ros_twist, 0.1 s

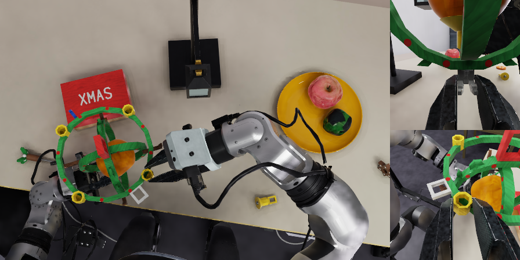R 196 61 251, -45 81 -37, 87 49 0, 18. L 210 148 101, 47 -84 26, -87 -49 2, 16. Camera 136 -17 828, 23 5 -97, 19 -98 0

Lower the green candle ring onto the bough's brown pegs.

right_twist: {linear: {x: -0.003, y: 0.004, z: -0.043}, angular: {x: 0.00, y: 0.00, z: 0.00}}
right_gripper: {position: 0.000}
left_twist: {linear: {x: 0.000, y: 0.000, z: 0.000}, angular: {x: 0.00, y: 0.00, z: 0.00}}
left_gripper: {position: 0.000}
